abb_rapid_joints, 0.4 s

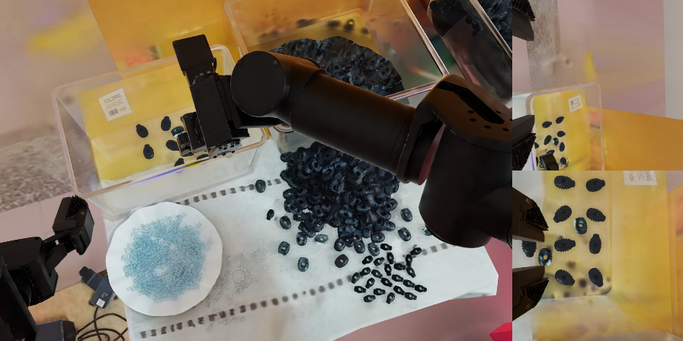R joints -64 -5 72 -41 -110 40 -49, 575 -21 37, 31 4 -95, -4 -100 -6, 29. L joints -2 19 9 -141 48 81 22, 481 232 240, 81 -11 -58, -14 -99 -1, 82. Camera 172 46 879, 35 -14 -92, -37 -93 0
T_ROB_R: MoveAbsJ [-64.3,-4.6,71.8,-40.8,-110.1,40.2,-49.0], vmax, fine, tool0;
T_ROB_R: g_MoveTo 28.9;
T_ROB_L: MoveAbsJ [-2.2,19.3,9.4,-141.0,47.9,81.4,22.2], vmax, fine, tool0;
T_ROB_L: g_MoveTo 82.4;

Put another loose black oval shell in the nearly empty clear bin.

T_ROB_R: MoveAbsJ [-63.4,-8.5,69.4,-49.4,-113.2,40.3,-55.6], vmax, fine, tool0;
T_ROB_R: g_MoveTo 28.8;
